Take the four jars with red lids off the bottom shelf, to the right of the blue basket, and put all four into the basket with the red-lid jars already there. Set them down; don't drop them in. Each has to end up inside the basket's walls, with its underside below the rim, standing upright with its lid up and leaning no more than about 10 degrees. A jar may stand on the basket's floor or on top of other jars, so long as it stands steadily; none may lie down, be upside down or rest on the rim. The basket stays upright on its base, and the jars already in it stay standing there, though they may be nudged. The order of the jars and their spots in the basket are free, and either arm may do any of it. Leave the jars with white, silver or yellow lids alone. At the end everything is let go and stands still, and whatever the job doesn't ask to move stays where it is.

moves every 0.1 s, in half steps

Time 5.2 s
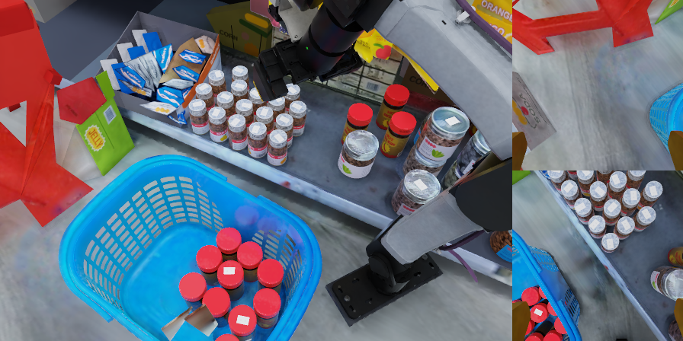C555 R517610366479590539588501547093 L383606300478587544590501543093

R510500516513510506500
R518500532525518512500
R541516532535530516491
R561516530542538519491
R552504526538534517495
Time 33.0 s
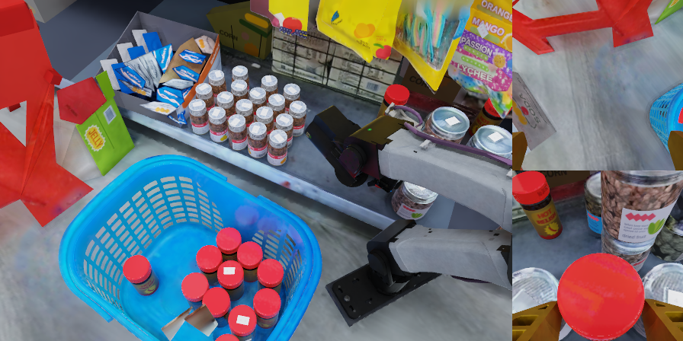C555 R566654362558557559572498431049 L383606300478587544590501543093

R449440463509464484490
R444434483511462485490
R444436497514462489490
R438436505514460489490
R461446509516472490490
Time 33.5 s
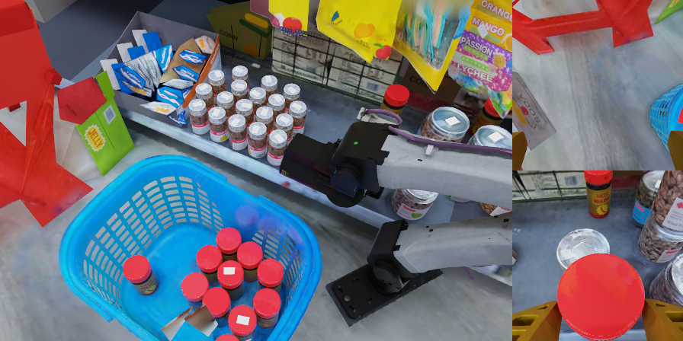C555 R552648358539557572588499453049 L383606300478587544590501543093

R454444514516470494490
R446444517515466496490
R441442519516468499490
R425438519514464502490
R418440515513460501490
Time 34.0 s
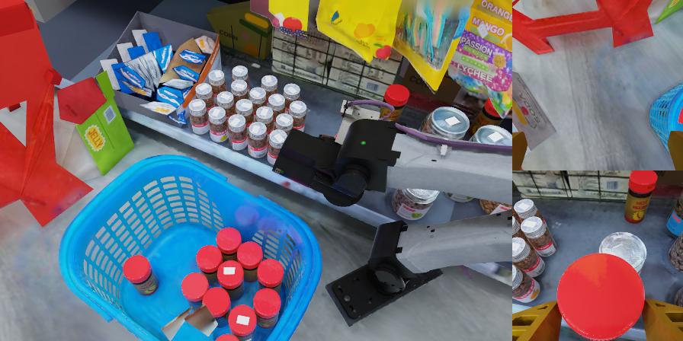C555 R541642359522557580596500474049 L383606300478587544590501543093

R428446513511464501490
R419448509511464501490
R412448506511462501490
R408448504509462500490
R405446501510464502490
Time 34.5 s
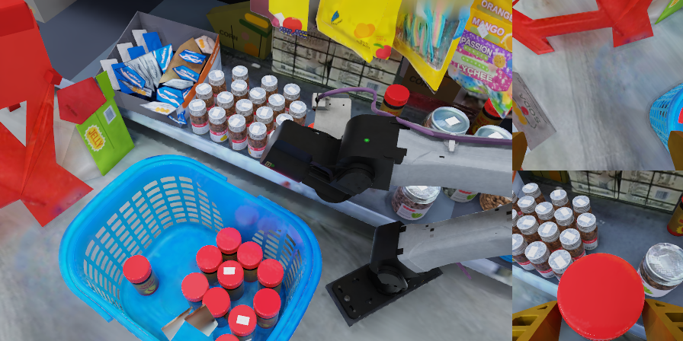C555 R528637358502557582600499498049 L383606300478587544590501543093

R402444497510466502490
R396442492511464505490
R418448496510474507490
R417450493509478509490
R413450489509478509490
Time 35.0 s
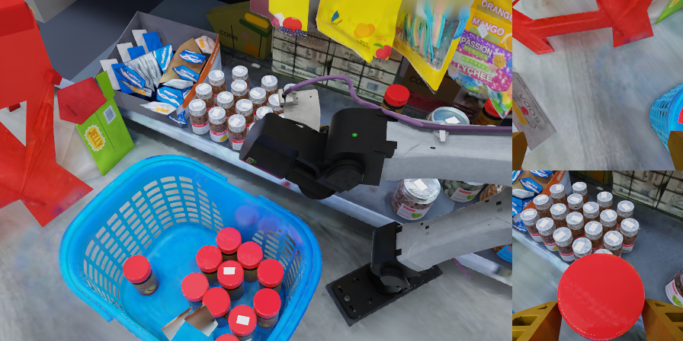C555 R514632356487557581598497517049 L383606300478587544590501543093

R398446482510474511490
R412450486509478513490
R412454482509480515490
R406456479509482513490
R394456472507480514490
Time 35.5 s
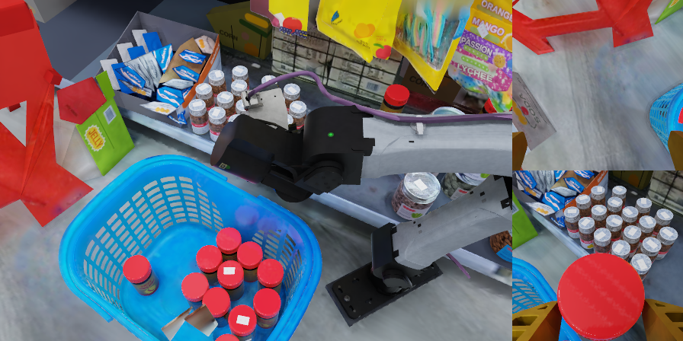C555 R500628351475556579595497532049 L383606300478587544590501543093

R409458478507484514490
R410462476507484519490
R406466475507484519490
R392468466507482519490
R405466472507486519490
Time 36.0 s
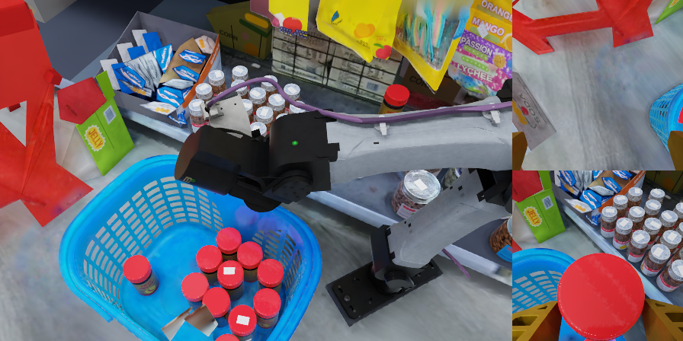C555 R487627346467556576591498542049 L383606300478587544590501543093

R407474473506488520490
R406482475505488522490
R393492469505486522490
R405490472505486522490
R415504479505488522490
